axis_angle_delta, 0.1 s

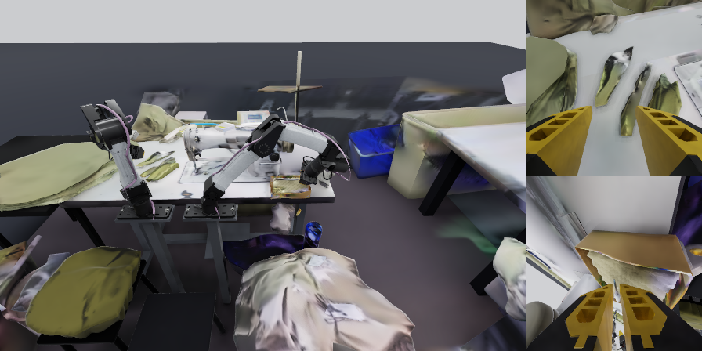R 136 -512 63, 45 30 -84, -89 20 -41, 8. L 296 257 103, 68 -19 -71, -26 -97 1, 55. Camera -680 -323 712, 79 -2 -61, -2 -100 0

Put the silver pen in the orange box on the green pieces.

right position: 0.1 0.8 -1.0; rotation: 0.98 -0.01 -0.21 4.2; gripper: 0.0
left position: 0.0 0.0 0.0; gripper: 5.6
